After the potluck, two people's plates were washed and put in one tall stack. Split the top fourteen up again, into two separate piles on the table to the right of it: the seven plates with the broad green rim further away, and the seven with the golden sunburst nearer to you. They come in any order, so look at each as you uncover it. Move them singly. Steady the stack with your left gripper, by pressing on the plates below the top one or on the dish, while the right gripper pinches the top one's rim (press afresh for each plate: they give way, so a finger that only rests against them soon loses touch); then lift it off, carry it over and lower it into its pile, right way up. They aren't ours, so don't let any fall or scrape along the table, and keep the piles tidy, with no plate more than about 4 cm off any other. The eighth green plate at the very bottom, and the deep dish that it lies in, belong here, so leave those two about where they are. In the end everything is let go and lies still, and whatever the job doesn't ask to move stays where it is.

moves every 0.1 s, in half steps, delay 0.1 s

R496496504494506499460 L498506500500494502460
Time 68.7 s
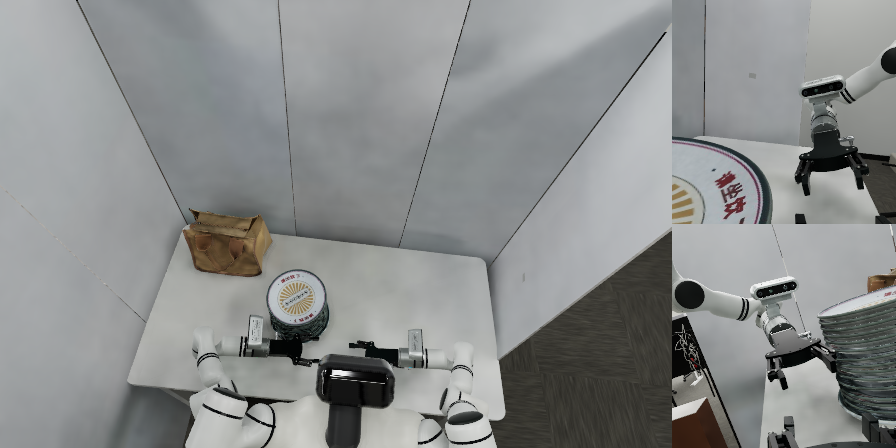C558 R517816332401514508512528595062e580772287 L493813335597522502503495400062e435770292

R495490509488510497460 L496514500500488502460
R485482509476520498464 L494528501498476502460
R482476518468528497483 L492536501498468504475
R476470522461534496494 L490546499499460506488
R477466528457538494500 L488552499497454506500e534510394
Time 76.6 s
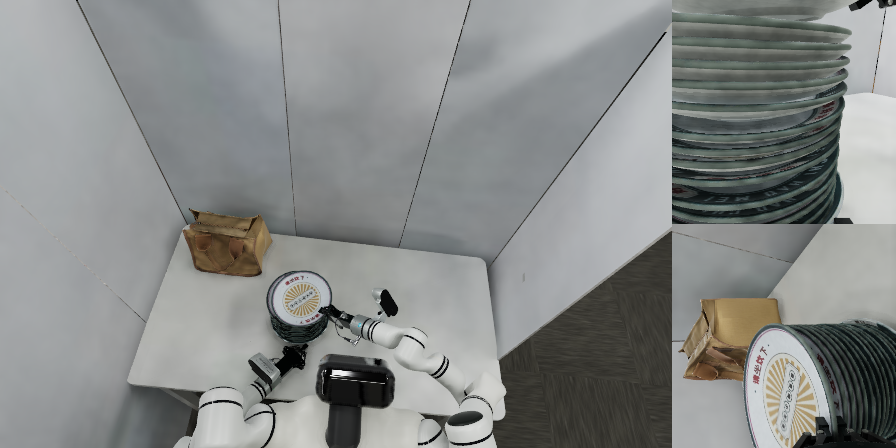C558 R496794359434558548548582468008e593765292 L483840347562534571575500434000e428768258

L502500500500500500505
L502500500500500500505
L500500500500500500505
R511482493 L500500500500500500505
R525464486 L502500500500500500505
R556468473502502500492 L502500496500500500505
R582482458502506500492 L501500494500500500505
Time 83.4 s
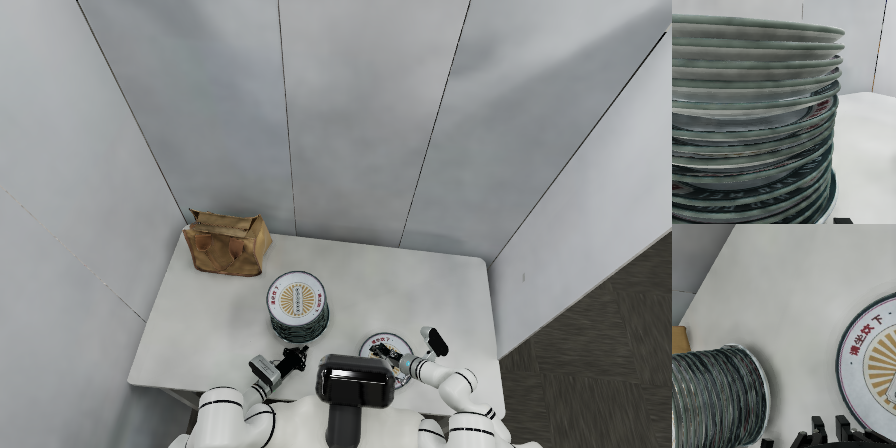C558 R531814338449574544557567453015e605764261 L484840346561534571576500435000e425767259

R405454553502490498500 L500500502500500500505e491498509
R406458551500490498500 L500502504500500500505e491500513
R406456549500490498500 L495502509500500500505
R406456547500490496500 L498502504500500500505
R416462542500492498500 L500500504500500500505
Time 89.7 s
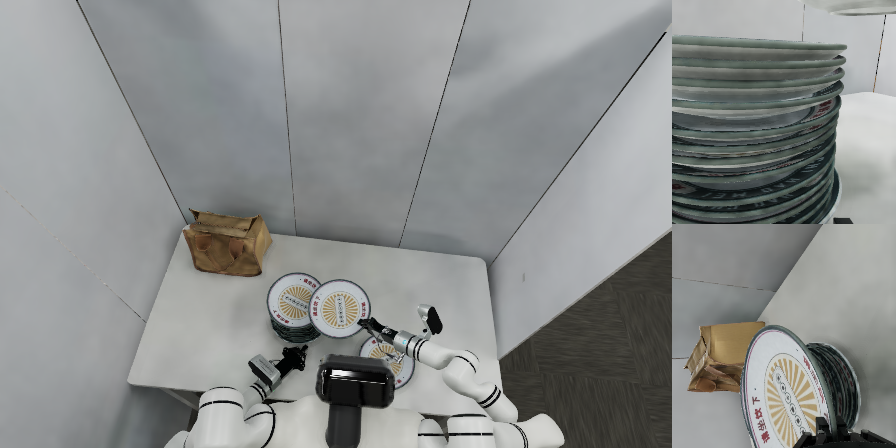C558 R529792347435555553544584467008e616755264 L483841346561534571576500435000e424767260

R582560454496508500492 L504500498500502500505
R578568454496510500492e508460415 L502500498500500500505
R568574453494512503492e495474424 L502500498500500500505
R560576452492512505492 L502500498500500500505
R558576450494510505492 L502500500500500500505
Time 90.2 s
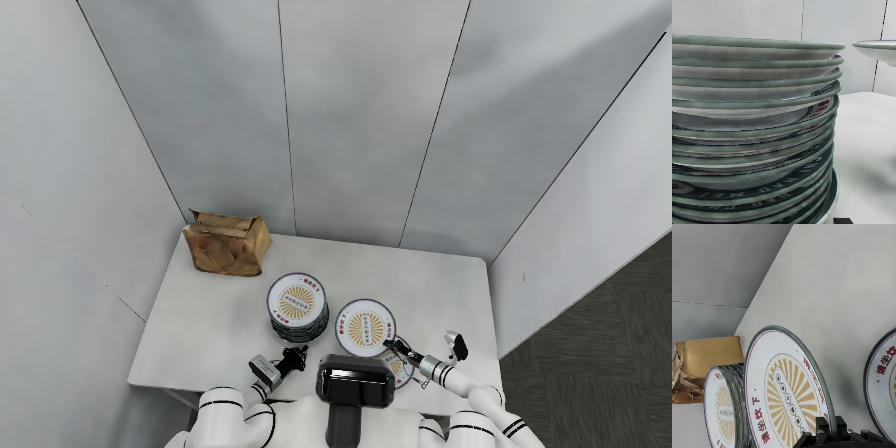C558 R547809336439556556544583465008e617747243 L483841346561534571576500435000e424767260

R554574453495512507492 L500500500500500500505e491498507
R544574452493512509492 L500500500500500500505e491498507
R540574452495508509492 L494500505500500500505
R528570461495506509492 L500500500500500500505
R515564470497504508492 L502500498500500500505
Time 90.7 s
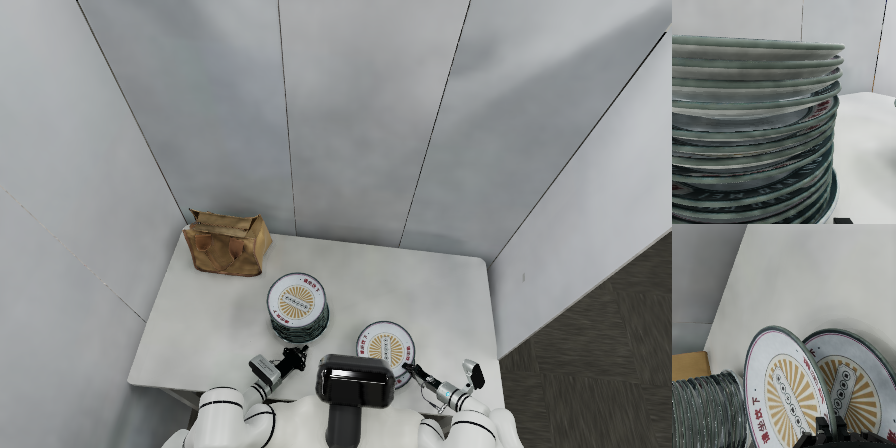C558 R562830325442556559540583460008e607753232 L484840346561534571576500435000e424767260

R502552482499502506492 L500500498500500500505
R495542490 L498500500500500500505
R492522497 L500500500500500500505
R492510499 L500500500500500500505
R490498499498498502514 L500500500500500500505
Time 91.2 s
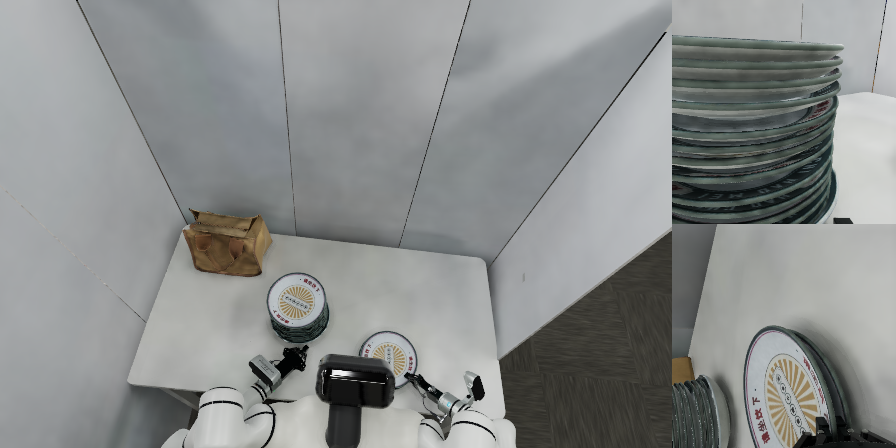C558 R563840323442556560538583459008e602758234 L484840346561534571576500435000e423767261

R490490499498498500507 L500500500500500500505
R494486499491496491513 L500500500500500500505
R497490494483498486507 L500500500500500500505
R507490491482496480507 L500500500500500500505
R515496485482496478500 L500500500500500500505
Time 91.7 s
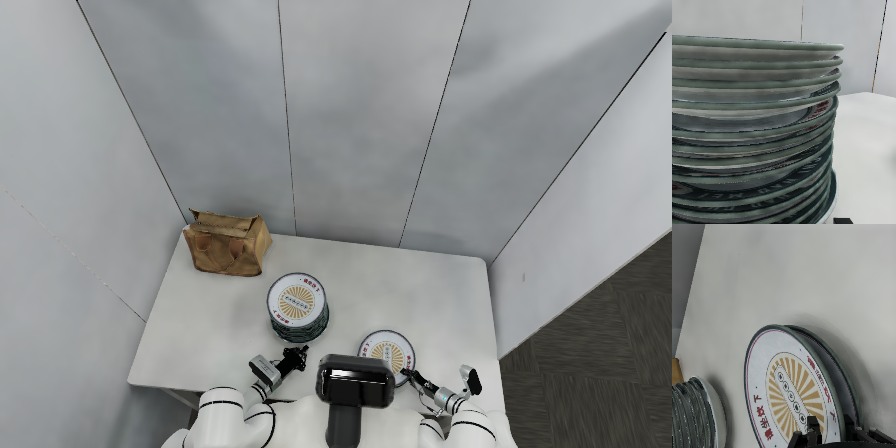C558 R561837323447566553542575450023e609752235 L484840346561534571576500435000e423767261

R523496484484494475500e562446536 L500500500500500500505
R526496481484494477500 L500500500500500500505
R532494473490492483500 L500500500500500500505
R535494463495494488500 L500500500500500500505
R523500472494500497500 L500500500500500500505
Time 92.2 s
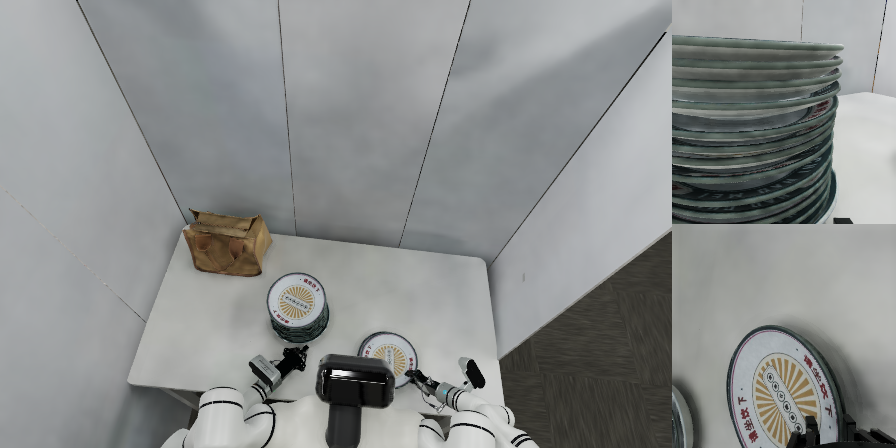C558 R567834319456577545554563444025e620742240 L484840346561534571576500435000e423767261

R508504483 L500500500500500500505
R505506489 L500500500500500500505
R505506489 L500500500500500500505
R505508491 L500500500500500500505
R503506492 L500500500500500500505
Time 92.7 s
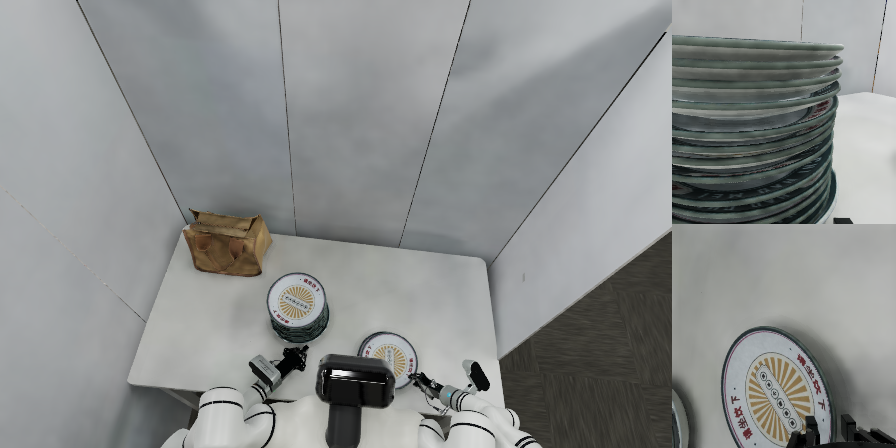C558 R568834318456578544553563443025e620740239 L484840346561534571576500435000e423767261

R501504494 L500500500500500500505
R500502496 L500500500500500500505
L500500500500500500505
L500500500500500500505
L500500500500500500505
R485480507500498500489 L500500500500500500505
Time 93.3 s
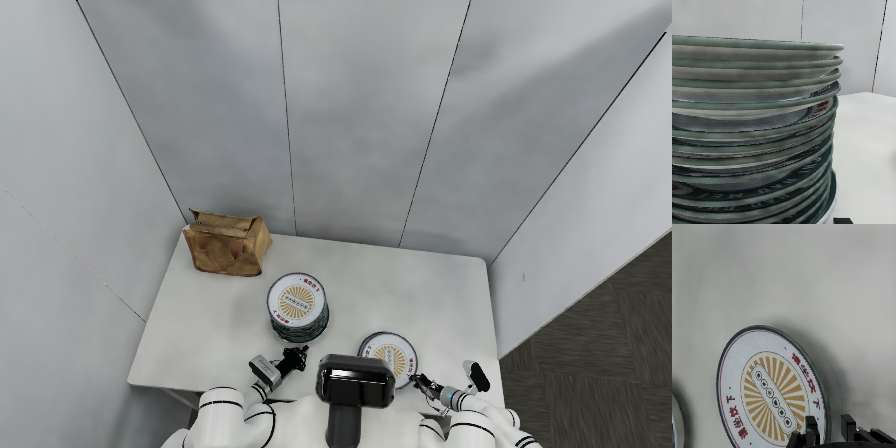C558 R568834317456578543554562443025e620741240 L484840346561534571576500435000e423767261

R467460517502498500488 L500500500500500500505
R441450538504492498492 L500500500500500500505
R422452546504490498500 L500500500500500500505
R409452555506490499500e466580545 L500500500500500500505
R405458555504490502500e458586562 L500500500500500500505
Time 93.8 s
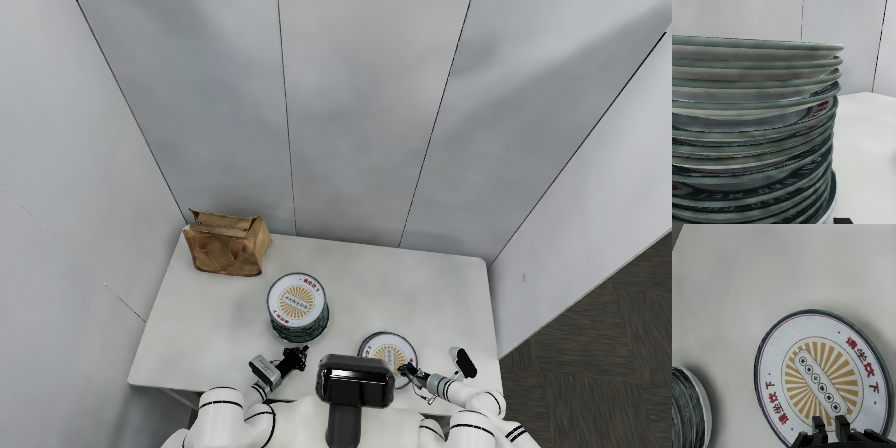C558 R553824326455579542557562445014e617748247 L484840346561534571576500435000e423767261

R399458558504490502500 L500500500500500500505
R399456558506490501500 L500500500500500500505
R399456558506490501500 L500500500500500500505
R399458556504490502500 L500500500500500500505
R399458556504490502500e423540604 L500500502500500500505
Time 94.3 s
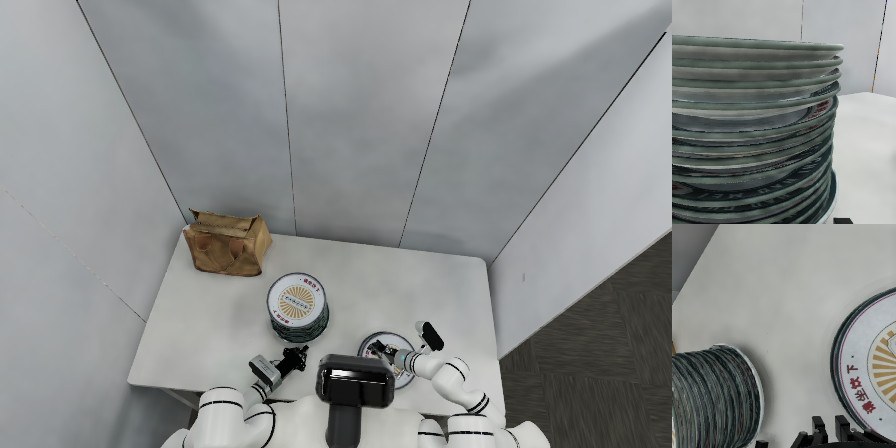C558 R529814340452578540560563451014e605764270 L484840346561534571576500435000e423767261

R399458554504490502500e417528598 L500500504498500500505
R394458550504490504500 L499502506498500500505
R396458552504490502500 L499500506500500500505
R410464547502492502500 L498500504500500500505
R419466538502494502500 L498498504500500498505
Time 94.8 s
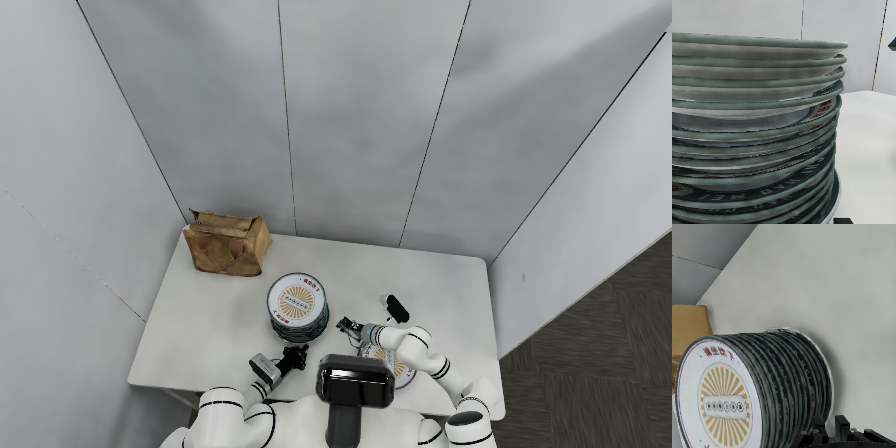C558 R506805354449577539563564457014e588766294 L484841347562535571575500434000e423766261

R438476528 L498498504500500498505
R450482521e476476544 L498500504500500500505
R475492510e496482526 L498500504500500500505
R494496505 L498500502500498500505
L498500502500498500505
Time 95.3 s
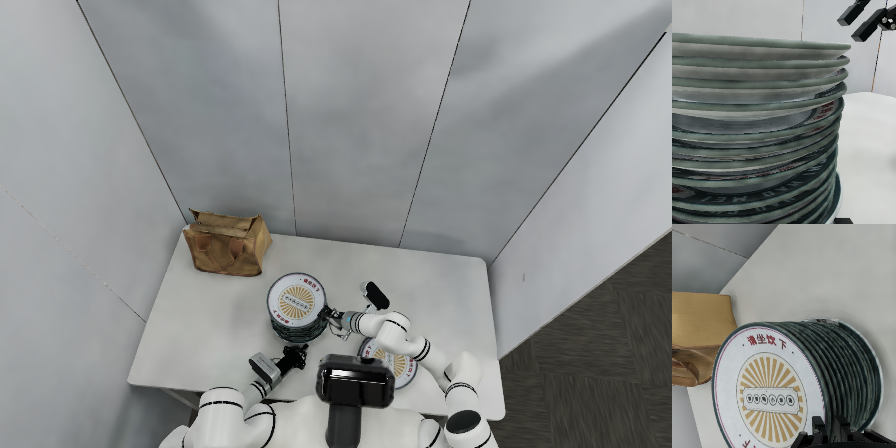C558 R496801358448576538564565458014e580763304 L484841347562535571575499434000e423767262

L498500502500500500505
L500498502500500500505
L500498502500500500505
L500498502500500500505
L500498502502500500505
R493510507 L498498502502500500505
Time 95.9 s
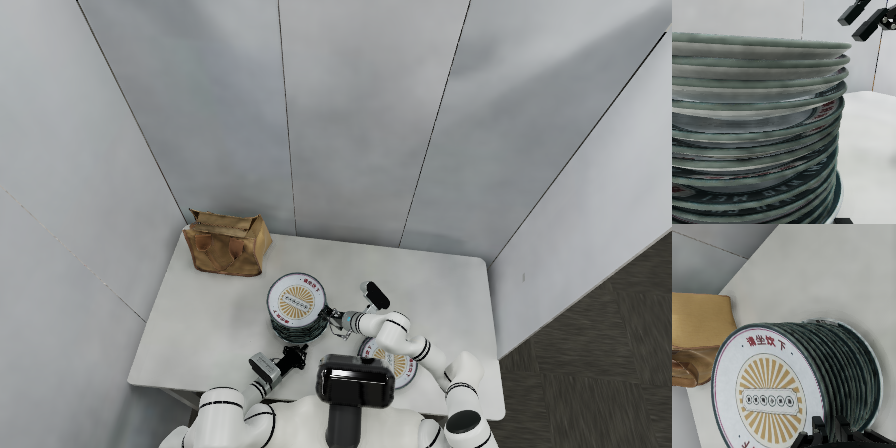C558 R496801358448576538563565458014e580763304 L483841347562535570575500434000e423767262

R485522511 L498498504500498500505
R483520510 L498500504500498500505
R485512507e507488513 L498500502500500498505
R490506503500500502486e514482517 L498498502500500498505
R498500504502500500486 L498498502500500500505
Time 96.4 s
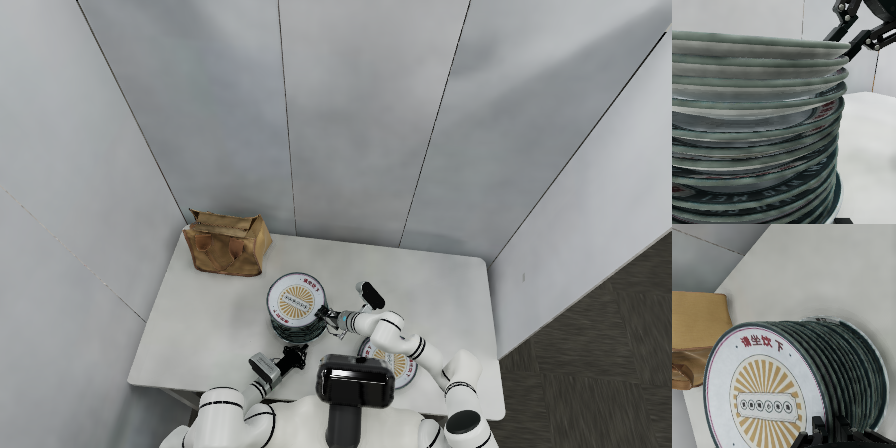C558 R493806360447576538563565457008e580762305 L484841347562535570575499434000e423767262

R500502502502500498492 L498500502500498500505
R500504500500498498493 L498500502502498500505
R506496497500500500493e515486511 L498500502502498500505
R509488493e519482512 L498498502500500500505
R517484490 L498498502500500500505
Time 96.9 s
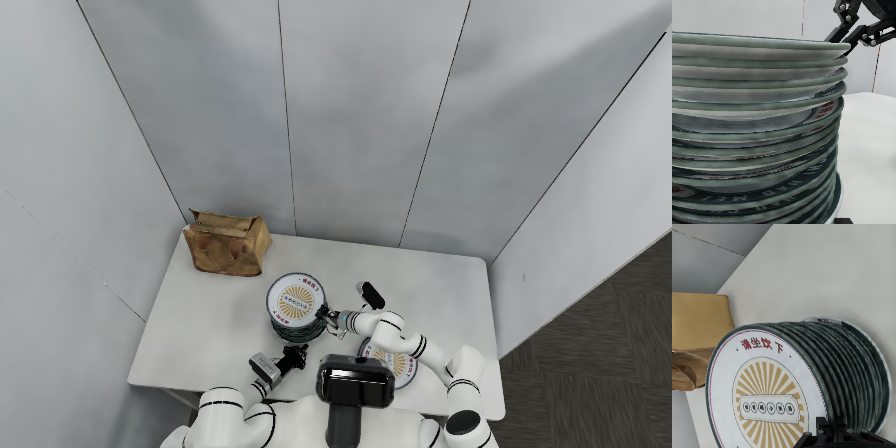C558 R494805360448576539563565457007e583760306 L484841347562535571575499434000e423767262

R519484488 L498500502500500500505
R519490488 L498500502500500500505
R517496490 L498498502500498500505
R509498493500500500514 L498500502500498500505
R502500498500498500513 L498500502500500500505
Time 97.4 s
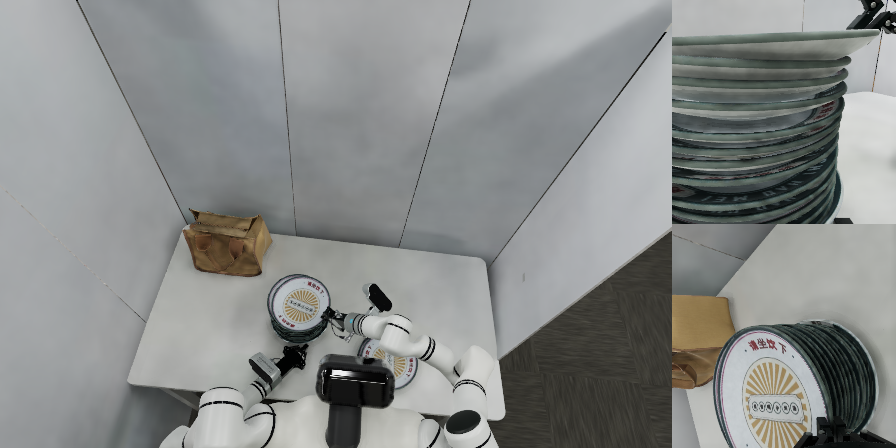C558 R498803357448576539563565458008e587759305 L484841347562535571575499434000e423767262

R498500500500498502509 L498498502500500500505
R498500502 L498500502500500500505
R494504505509500513500 L498500502500500500505
R489506507518500524500 L498500502500498500505
R493508507517502527500 L498500502500498500505
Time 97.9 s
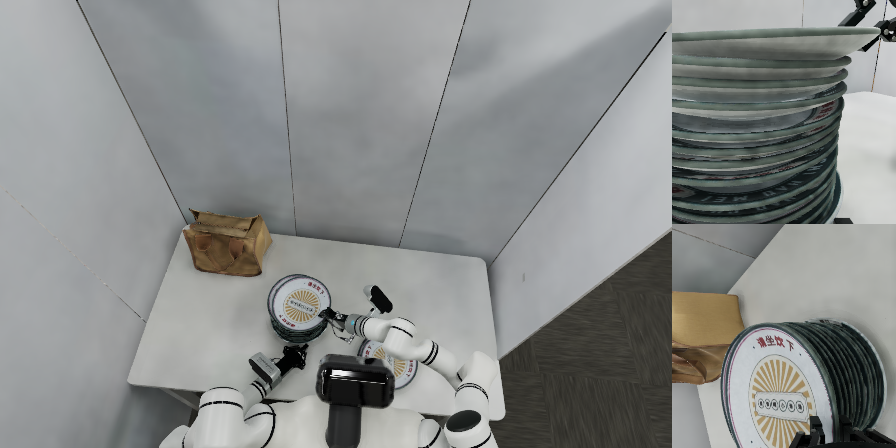C558 R496804358440568543557573464018e590762300 L484841347562535571575499434000e423767262

R491504507517502529500 L498500502500500500505e495498507
R497504506510502517482 L498500502500500500505e493498509
R504506504502502504482 L498498502500500500505
R500496502502500500491 L498498502500500500505
R500494500500500500491 L498500502500500500505
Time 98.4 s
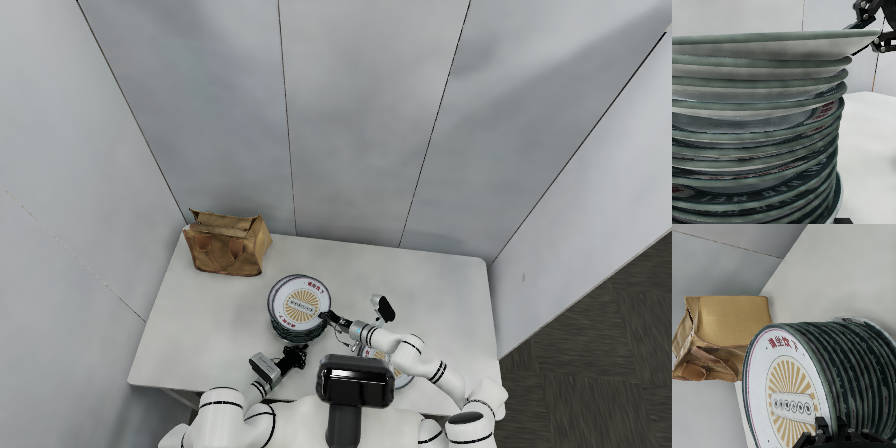C558 R495804359433557548548582469009e594767289 L484841347562535570575499434000e422766263

R500478500500500500491 L498500502500498500505
R500462500 L498498502500498500505
R496468502 L498500502500500500505
R494486501 L498500502500500500505
R496492500 L498498502500500500505
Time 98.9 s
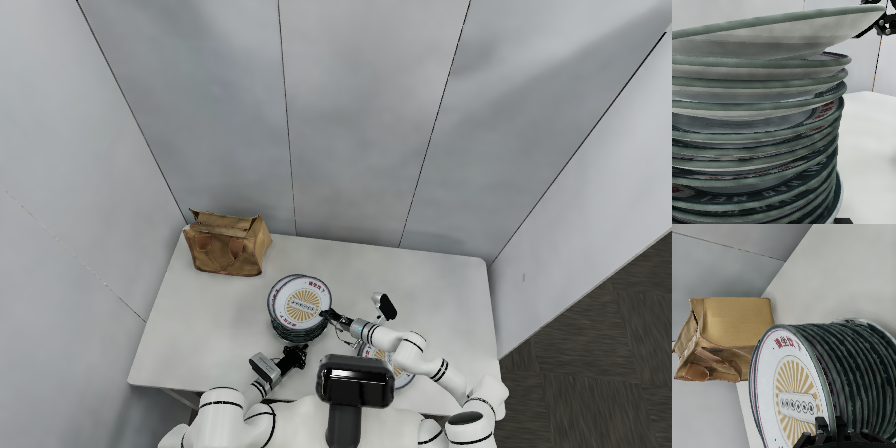C558 R496801359434558548548582468009e594766290 L484841347562535570575500434000e422766263

R494492501 L498498502500500500505
R494492501 L498500502500498500505
R494490501 L498500502500498500505
R494492501 L498500502500500500505
R496494502 L498500502500500500505
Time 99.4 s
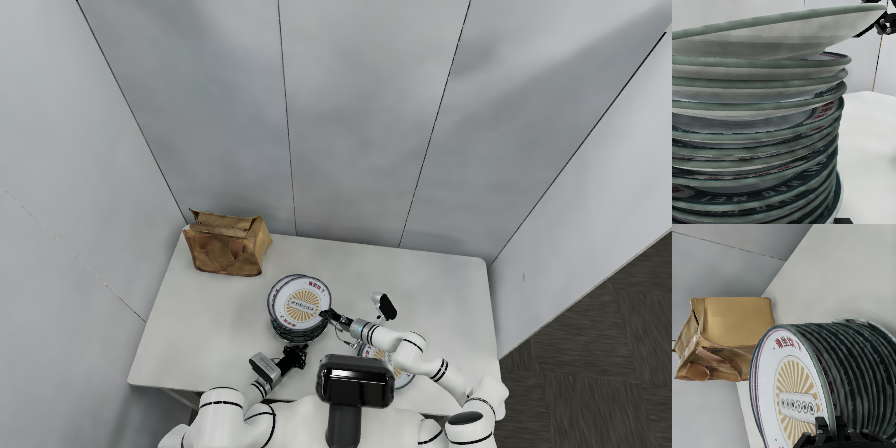C558 R496800359433557548548582469009e594766291 L484841347562535571575499434000e422766263

R498496502 L498498502500500500505
L498498502500500500505
L498500502502500500505
L498500502502498500505
L498498502500498500505
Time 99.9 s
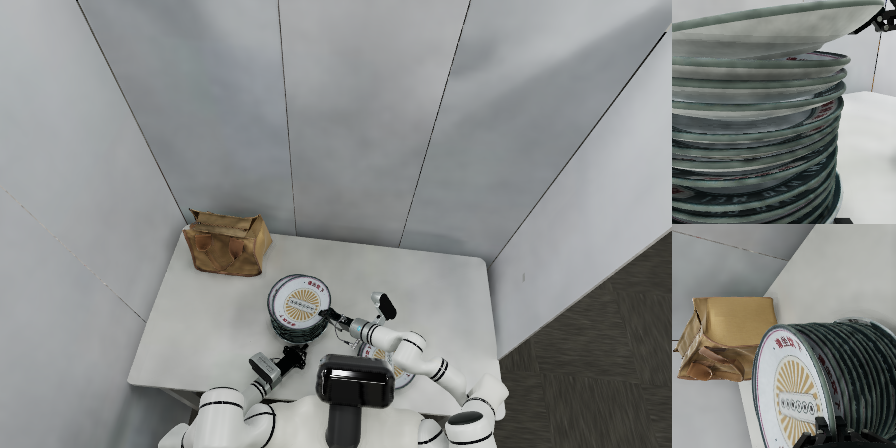C558 R495800359433557548548582469009e594766291 L484841347562535571575500434000e422766263

L498500502500500500505
L498500502500500500505
L498500502500500500505
L498500500500500500505
L498500500500500500505
R510482495 L498500500500500500505
R521462488 L498500500500500500505
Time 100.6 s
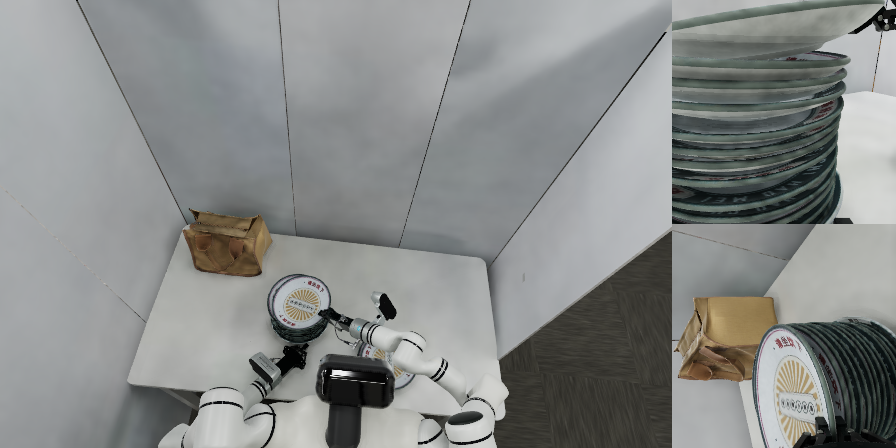C558 R496798359433557548547582469009e596765289 L484841347562535571575500434000e422766263

R550454475500502500492 L498500498500500500505
R575460463500506500492 L499500494500500500505
R595476467500508498492e562486432 L499500492500500500505
R602486474500508498492e563478424 L501502490500500500505
R605498482498508500492 L503502492500500500505
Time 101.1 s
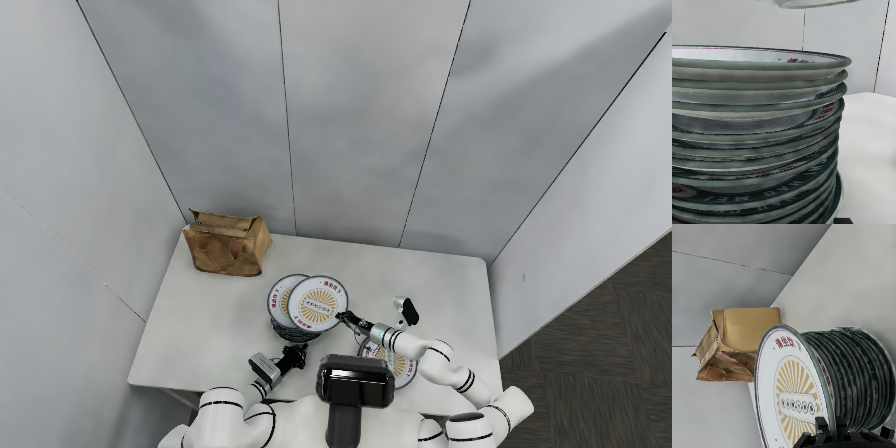C558 R513787352434555551545584468009e608760279 L483840347561535571576500435000e422766262

R603504488498508500492 L503502494500502500505
R604520472498510500492 L503502494500502500505
R598532453498508500492e537450378 L501502494500502500505
R589554417496508500492e516446354 L501502494500502500505
R579566396494510503492 L502502496500500500505
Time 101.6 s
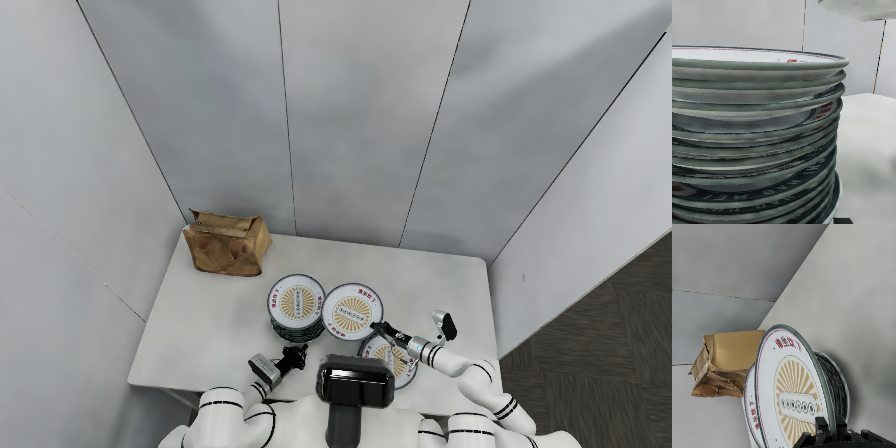C558 R537792342436553556543585469009e619749254 L483840347561534571576499435000e422766262

R574580415492512503492 L502502496500500500505
R578584454492514503492 L502502498500500500505
R567584466493512507492 L500500500500500500505
R551582463495510511492e428552440 L502500500500500500505
R537582464495510511492 L502500500500500500505
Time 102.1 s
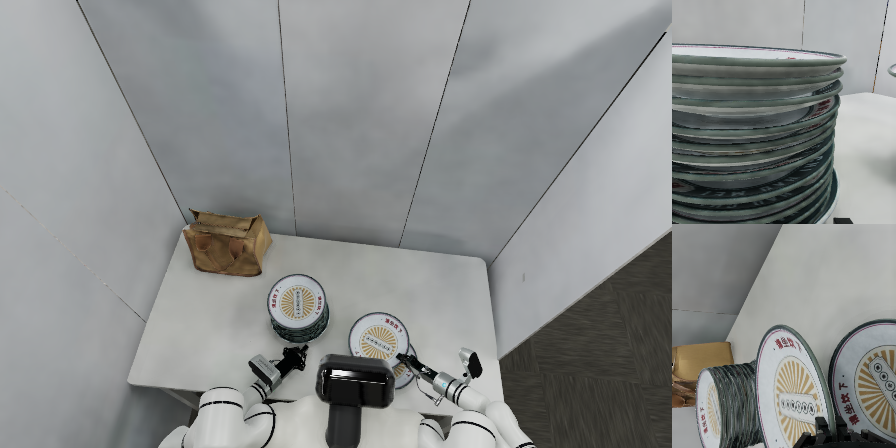C558 R557814328441554559542584465009e614744233 L483841346561534571576499435000e422766262

R531582469497510510492 L500500500500500500505
R518572478499504508492 L500500500500500500505
R507562485497502506492 L500500500500500500505
R493540495 L500500500500500500505
R492528499 L500500500500500500505
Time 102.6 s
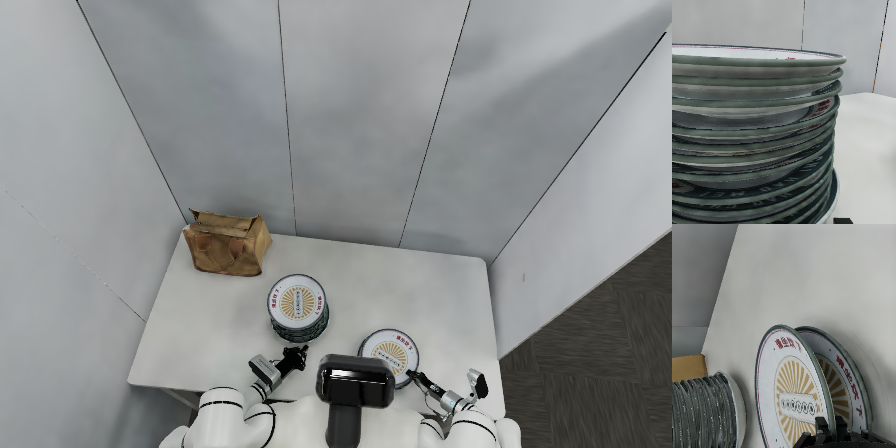C558 R564833323442555561539584461009e603755231 L484841346561534571576499435000e423766262

R490516499 L500500500500500500505
R494510497 L500500500500500500505
R495508494 L500500500500500500505
R495506492 L500500500500500500505
R493500495498498500514 L500500500500500500505
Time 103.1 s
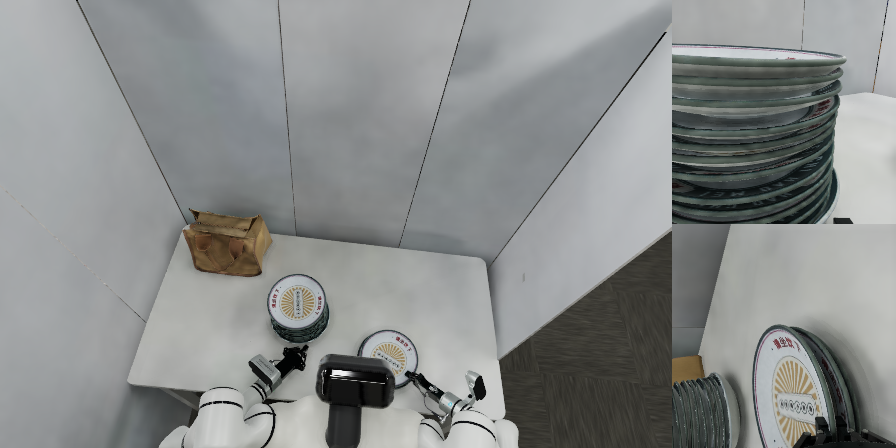C558 R563836323442553561537585462009e603756233 L484841346561534571576499435000e422766262

R492494497496498498507 L500500500500500500505
R494488497487498491513 L500500500500500500505e492496505
R497488492480498482507 L500500500500500500505e491496507
R505490489480496476507 L496498504500500500505
R513496489479496474500 L500500500500500502505
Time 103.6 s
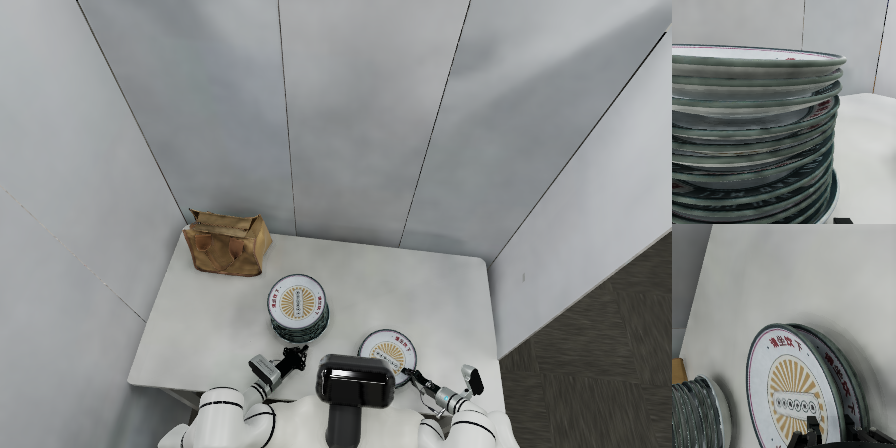C558 R561834323447566554543575450024e610750234 L484841346562534571576499435000e422766263

R523496486484494475500e558446541 L500500500500500500505
R529492485488492475500e526470518 L498502498500500500505
R527496469491494485500 L500500500500500500505
R531492463497494492500 L502498500500500500505
R523498470 L502500500500500500505
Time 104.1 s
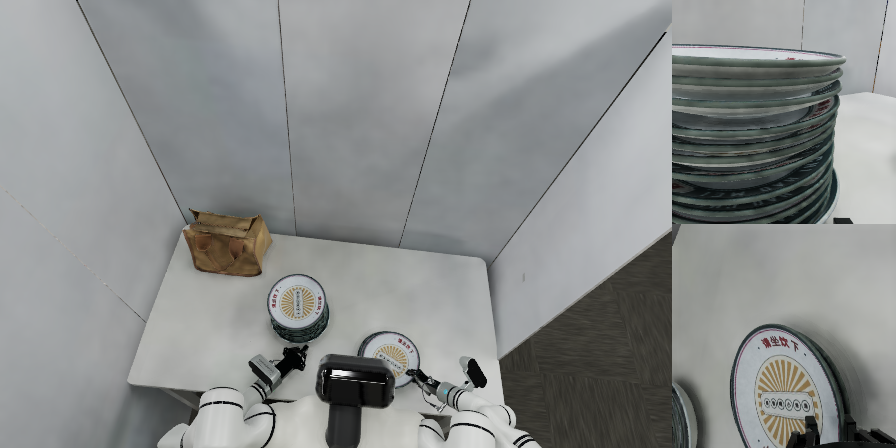C558 R567831319456577546554564445025e621739240 L484840346561534571576499435000e421766263

R508504483 L498502498500500500505
R501506488 L498500500500500500505
R501506490 L502498500500500500505
R501506490 L502500500500500500505
R501506490 L500502500500500500505
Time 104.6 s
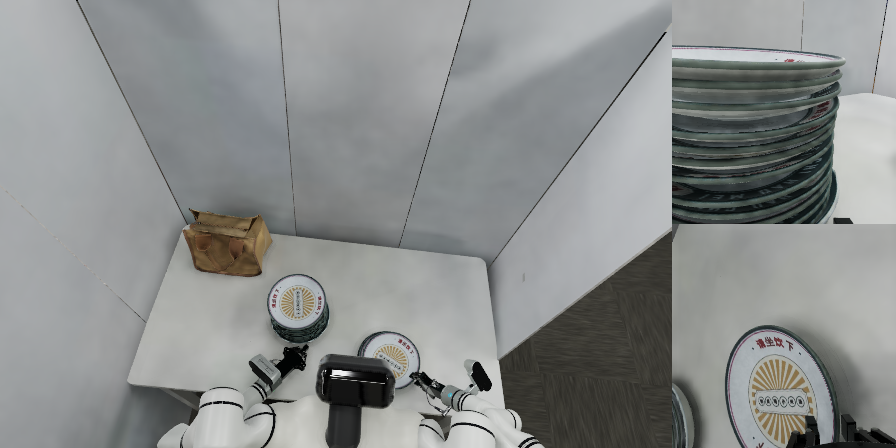C558 R568831318456577546554563444025e622736239 L484840346561534571576500435000e421766263

R501504492 L500500500500500500505
R501502494 L500498500500500500505
L500500500500500500505
L498502500500500500505
L500500500500500500505
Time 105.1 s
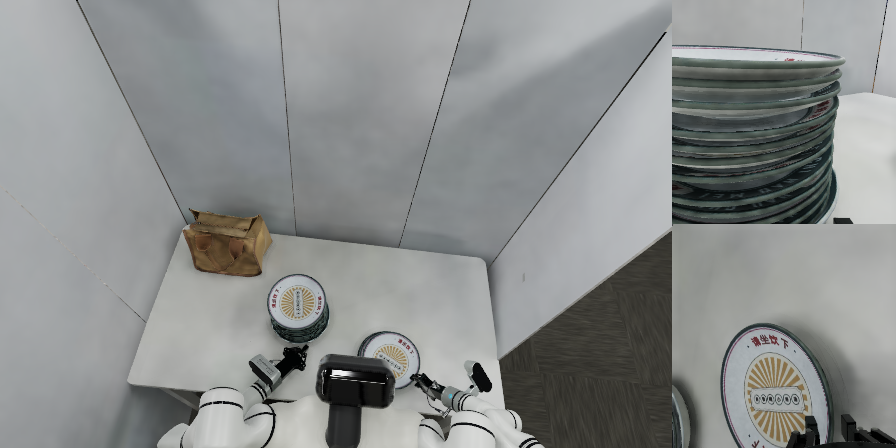C558 R568831317457578545554563444025e622736239 L483841346561535571576500435000e421766263

L502498502500500500505
L500500500500500500505
L498502498500500500505
L500500500500500500505
L502500500500500500505
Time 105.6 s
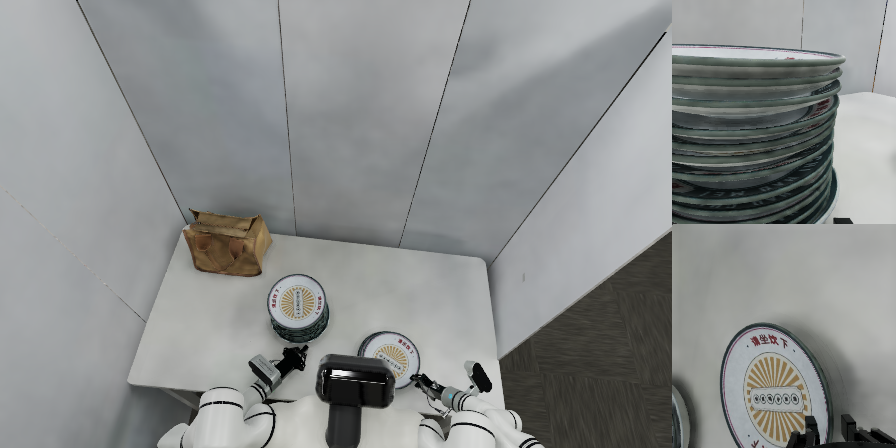C558 R568831317457578545554562444025e622736239 L484841346561534571576500435000e421766263

L500500500500500500505
L500500500500500500505
L500500500500500500505
R479486512500498500488 L500500500500500500505
R460470522500498500488 L498500500500500500505
R436454542504492500492 L500500500500500500505
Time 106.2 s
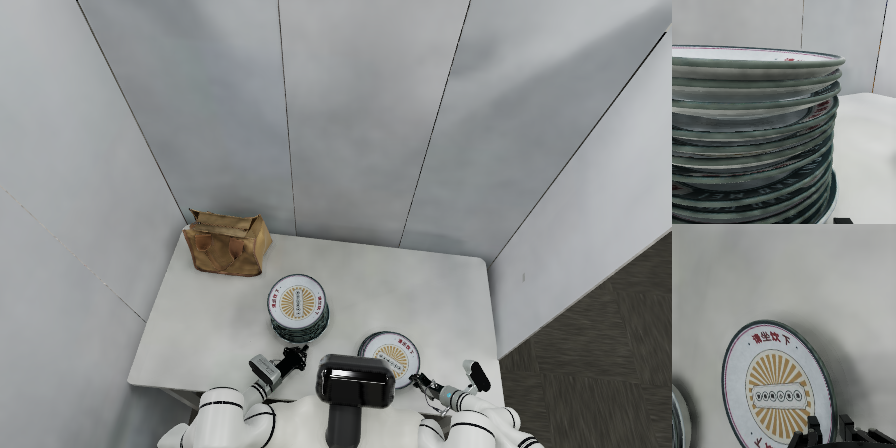C558 R564828319456578544554562443015e620740241 L484840346561534571576500435000e421766263

R420452548504490500500 L500500500500500500505
R411454555506490499500e466584549 L500500500500500500505
R407460555504490500500e460588566 L500500500500500500505
R401462558504490502500 L500500500500500500505
R401464561506490503500 L500500500500500500505
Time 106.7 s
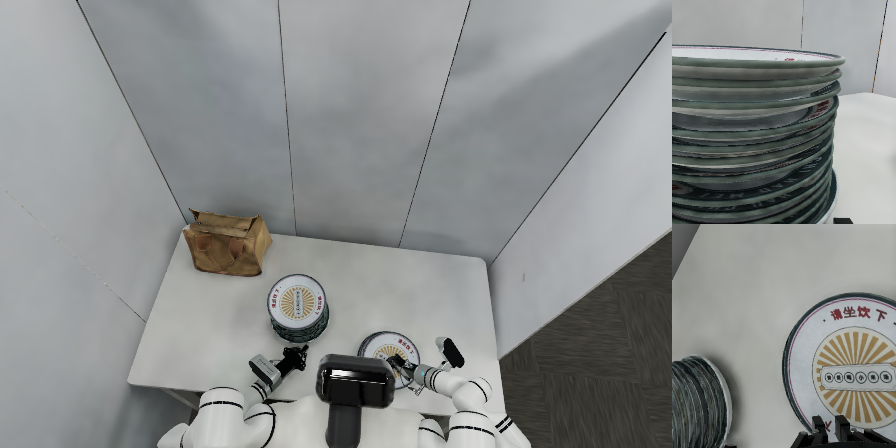C558 R543818331454578542558562448014e613756254 L484840346561534571576500435000e421766263

R401466560504490502500 L500500500500500500505
R401468558504490502500 L500500500500500500505
R397466556504490502500e421542600 L498500500500500500505
R399466554502490502500e413532597 L498500500500500500505
R395464554502490504500 L498500502500500500505
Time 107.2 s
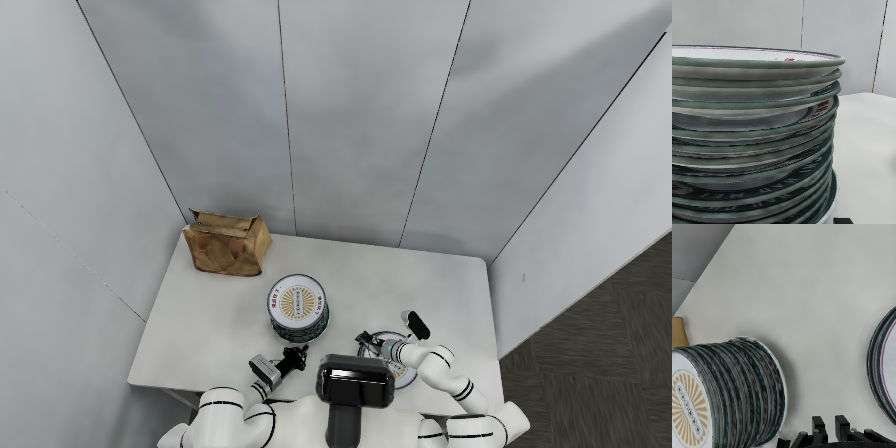C558 R520811345450577539562563454014e598767280 L484841346561534571576500435000e421766263

R399466554504490504500 L498500504500500500505
R410470547502494502500 L499500506500500500505
R421472540502496502500 L499500506500500500505
R437480530 L498500504500500500505
R452486523e478476544 L498500502500500500505
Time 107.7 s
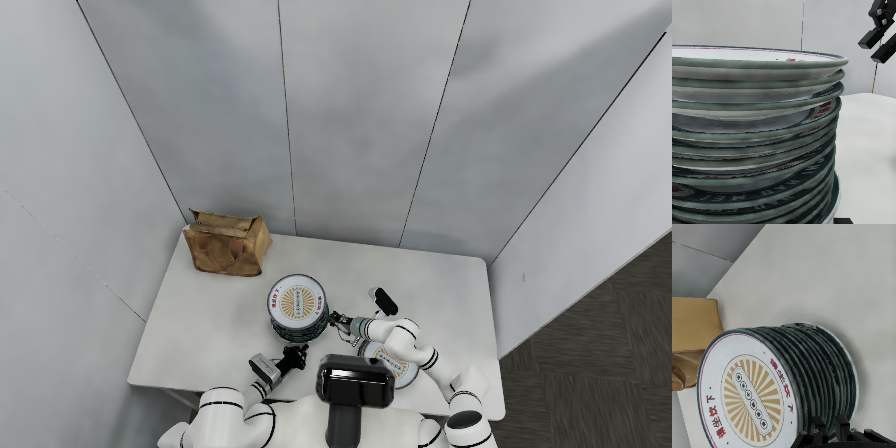C558 R499805357448576538563565458014e583766298 L484840347562534571575500434000e421766263

R473492511e495480531 L498500502500500500505
R495494507 L498500502500500500505
R502500504 L498500502500500500505
L498500502500500500505
L500500500500500500505
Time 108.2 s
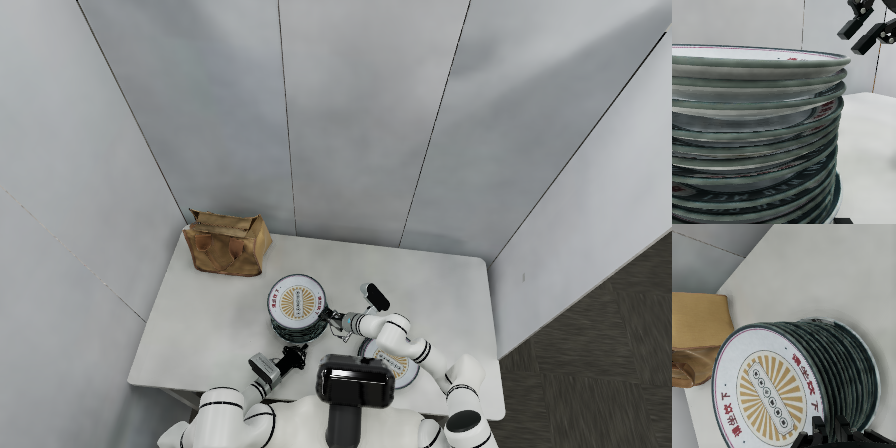C558 R496804358447576538563565458014e581763302 L483841347562534571576500434000e421766264

L500500500500500500505
L500500500500500500505
R491510507 L500500500500500500505
R483522512 L500500502500500500505
R483520508 L500500502500500500505
R486514505e503486516 L500500502500500500505
R490508503500500500486e512480521 L500500500500500500505
R501502506502500498486 L500500500500500500505
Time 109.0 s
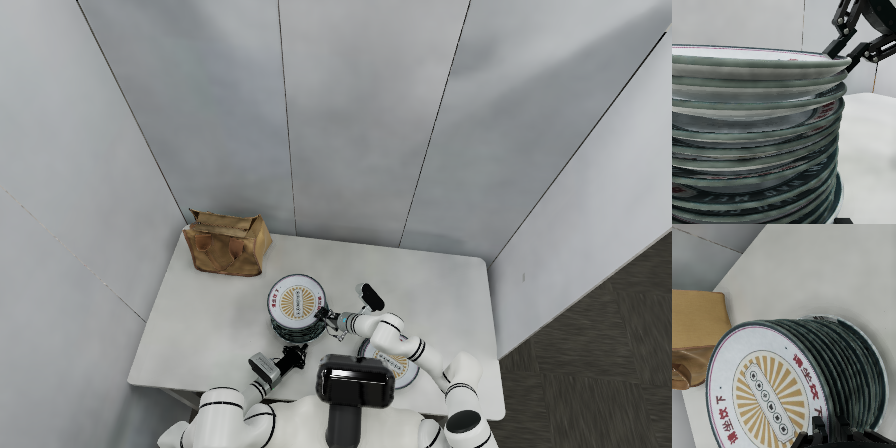C558 R493808360447576538563565458009e581763303 L483841347562534571575500434000e421766264

R502502504500500498491 L500500500500500500505
R502504502500500500491 L500500500500500500505
R506496497500500500491 L500500500500500500505
R512488495e517482512 L500500500500500500505
R517484490e525482512 L500500500500500500505
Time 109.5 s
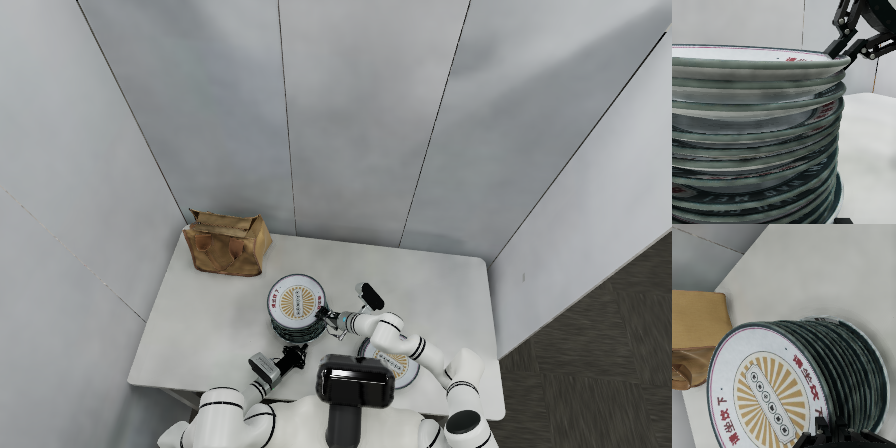C558 R494808359447576538563565457009e583761305 L483841347562534571575500434000e421766264

R521484490 L500500500500500500505
R519494488 L500500500500500500505
R519500488 L500500500500500500505
R509500491500500498514 L500500500500500500505
R502502496500500498511 L500500500500500500505
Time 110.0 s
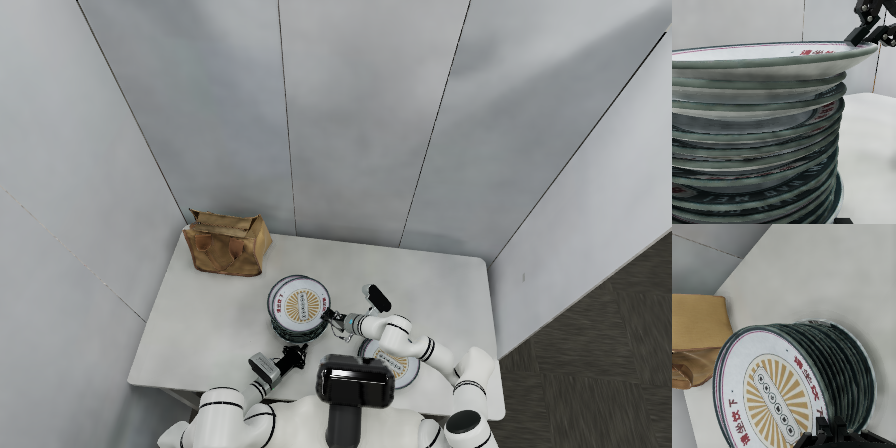C558 R498805358448576539563565458009e587760304 L483841347562534571575500434000e421766264

R498502498500500502508 L500500500500500500505
R496500500502500504500 L500500500500500500505
R494504503509500513500 L500500500500500500505
R488506505516498525500 L500500500500500500505
R493510507517500529500 L500500500500500500505
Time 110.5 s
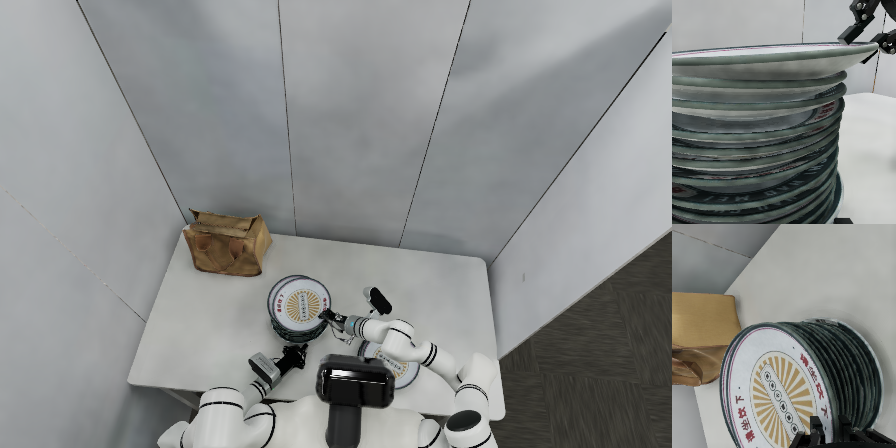C558 R496806358440568543557574464017e590762299 L483841347562534571575500434000e421766264

R495508509517502529500 L500500500500500500505
R500508504509502515482 L500500500500500500505
R504506502500502504482 L500500500500500500505
R500498502500500500492 L500500500500500500505
R500494500500500500492 L500500500500500500505
